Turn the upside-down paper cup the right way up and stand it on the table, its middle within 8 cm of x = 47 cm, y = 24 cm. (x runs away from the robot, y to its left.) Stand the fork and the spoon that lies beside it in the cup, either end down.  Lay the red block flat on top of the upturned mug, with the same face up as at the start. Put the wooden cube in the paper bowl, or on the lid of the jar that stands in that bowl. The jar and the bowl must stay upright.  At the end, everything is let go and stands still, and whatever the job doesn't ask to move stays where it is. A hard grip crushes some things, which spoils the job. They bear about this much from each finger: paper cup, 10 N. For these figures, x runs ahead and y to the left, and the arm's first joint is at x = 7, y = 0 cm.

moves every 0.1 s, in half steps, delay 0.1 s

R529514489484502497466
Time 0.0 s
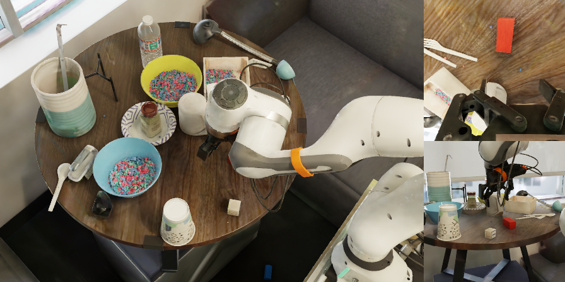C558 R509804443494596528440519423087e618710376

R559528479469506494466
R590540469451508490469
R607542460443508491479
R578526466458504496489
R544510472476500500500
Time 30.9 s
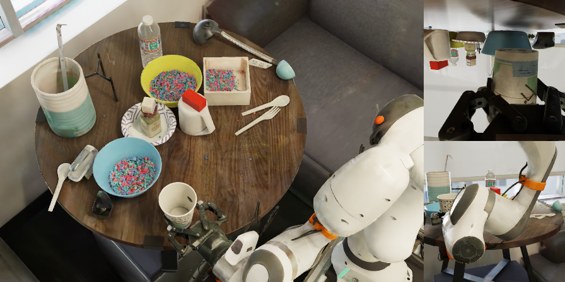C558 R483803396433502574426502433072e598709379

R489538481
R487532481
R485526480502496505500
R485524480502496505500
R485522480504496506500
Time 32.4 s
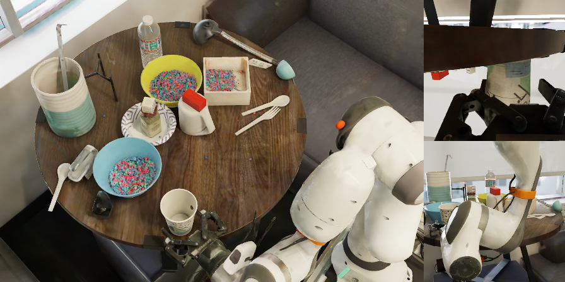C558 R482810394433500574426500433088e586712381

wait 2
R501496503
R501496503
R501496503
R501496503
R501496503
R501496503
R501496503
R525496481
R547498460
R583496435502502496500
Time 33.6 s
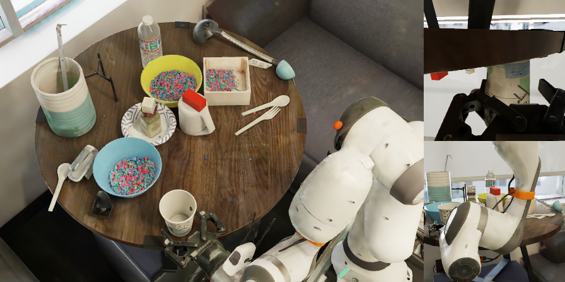C558 R482810392432500574426500432088e586712380

R611494420503506493500
R612488440510512478500
R599480467516520466500
R583474517521530441500
R572472549523538423500
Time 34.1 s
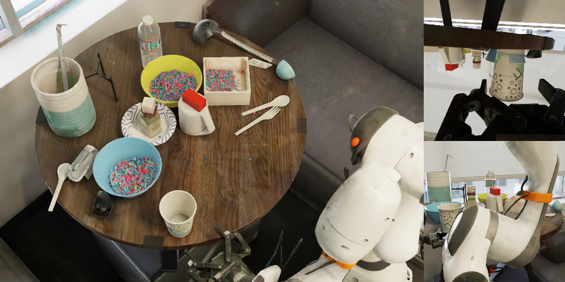C558 R501809382441506581421520441088e597710376

R561476568516540406460
R552480577507540395460
R545484587494534391460
R542488590484530389460
R540492594472522390467
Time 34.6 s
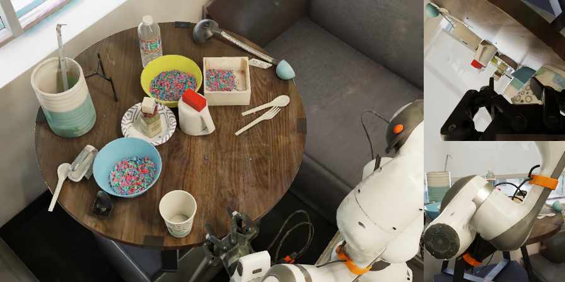C558 R510805396472527592436566461055e609709378

R541494592463516392477
R538498593449508397486
R538500593441502399500
R535502596431494408500
R534504598424488413500
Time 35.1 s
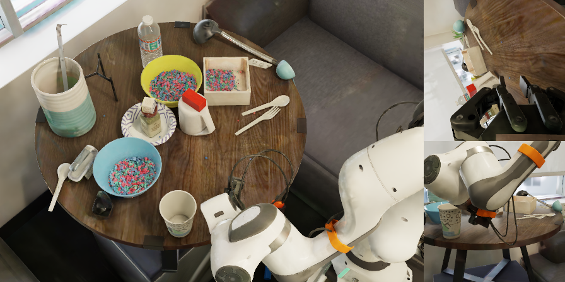C558 R518803416508557581484581444032e617709382

R531506603416478425500
R528508606410470433500
R525512616406458447500
R522514618407452458500
R511512585430462476500
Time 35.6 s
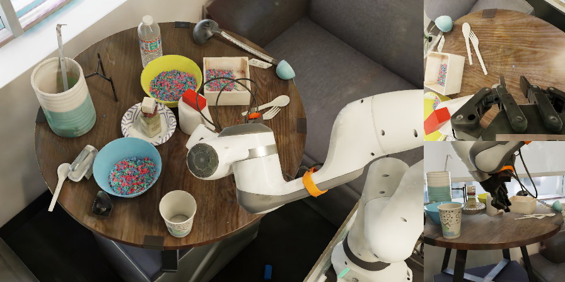C558 R526803440529584546527539412032e618709388

R505522593435456487500
R498532603436448494500
R491550608443450500500
R487562611454460503500
R483552574472474502500
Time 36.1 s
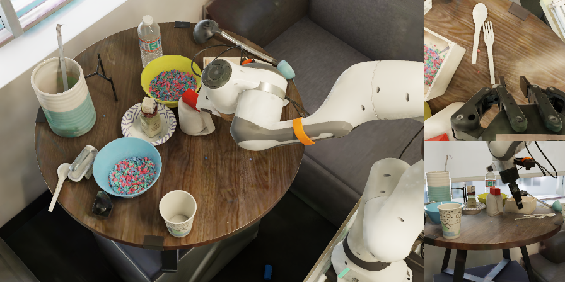C558 R530808461524595521554505416032e617709394

R476536537484486501500
R473518510492494503500
R474506499494496504500
R477502498496498505500
R479502497
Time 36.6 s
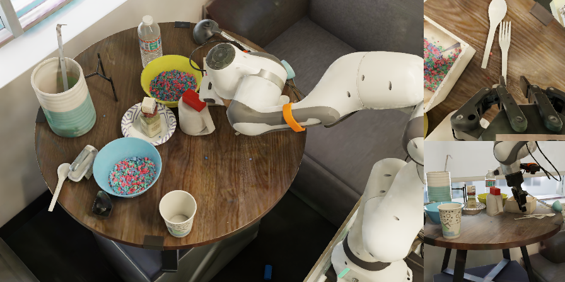C558 R529813465523596517559500419032e612708397

R483502499
R489504499
R494504499
hold
hold
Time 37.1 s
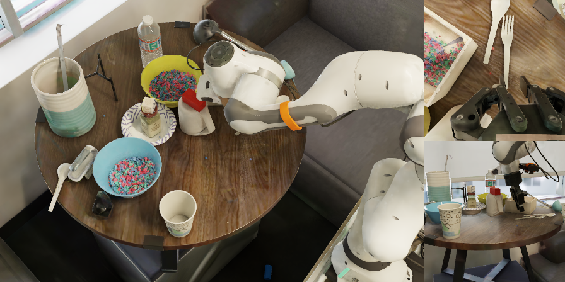C558 R527813465522596516559500419032e610708397

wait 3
R506524507500502500500
R511550514500504500500
R515566516
R520572514
R519552511
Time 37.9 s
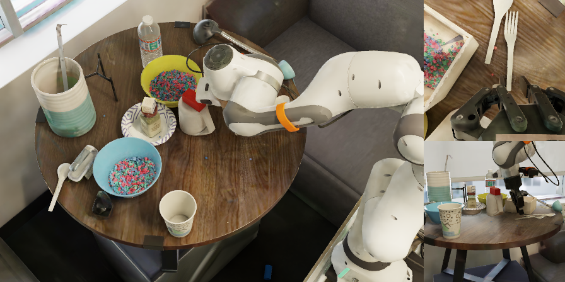C558 R527819467522596515559500419032e608709398

R514530507
R514512504
R512504503
R512502503
R512502503
R513502501502502501468
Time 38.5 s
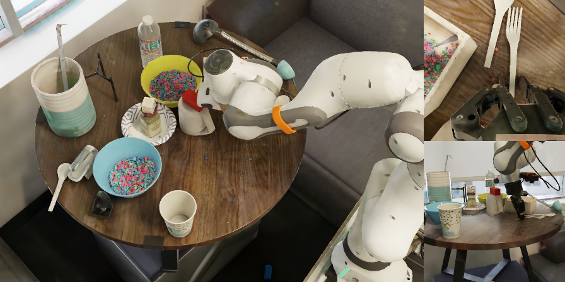C558 R528823468522596515558499419032e605709399

R509500500500502500468
R507498499502502501471
R506500496501502498481
R506500496501500498490
R504500497501500498491
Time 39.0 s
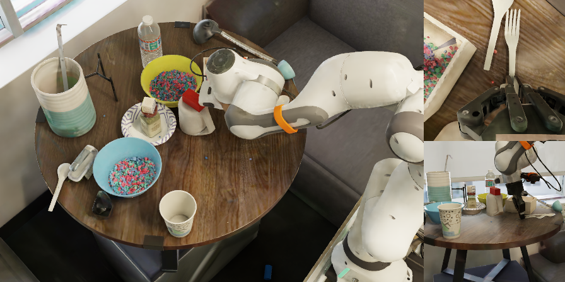C558 R529823468522596515557499418009e606709399

R503500499501500498491
hold
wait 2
R496464494501502503491
R493428488500504504491
R470388460501516522491
